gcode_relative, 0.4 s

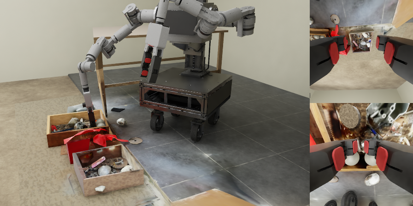R 441 -551 62, -7 8 -99, -69 -72 -1, 31. L 596 29 545, 20 -14 -97, 63 78 2, 106. Base. Camera 1877 844 949, -81 -48 -34, -51 86 0

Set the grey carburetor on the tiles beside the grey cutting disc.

T1 G91 G1 X-2.4 Y-5.6 Z-3.0 A-0.3 B0.3 C-0.5 S26.7
